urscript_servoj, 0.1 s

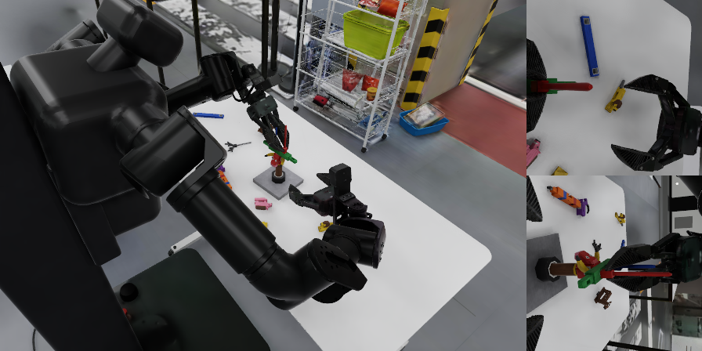R joints -30 -54 56 -81 -45 -19 52, 434 -114 137, 16 96 -24, 99 -16 1, 89. L joints -29 22 -29 -108 -17 48 -79, 462 7 162, 8 -70 -71, -99 -11 -1, 12. Camera -163 -689 924, 45 57 -69, 79 -61 1
servoj([-0.5280, -0.9348, 0.9763, -1.4113, -0.7914, -0.3397, 0.9155]) # right
rq_move(13) # right
servoj([-0.5081, 0.3762, -0.5138, -1.8858, -0.3035, 0.8461, -1.3726]) # left
rq_move(221) # left

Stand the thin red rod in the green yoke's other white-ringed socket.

servoj([-0.5758, -0.9532, 0.9969, -1.4386, -0.6850, -0.3294, 0.9436]) # right
rq_move(124) # right
servoj([-0.5149, 0.3753, -0.5198, -1.8802, -0.3057, 0.8530, -1.3769]) # left
rq_move(194) # left
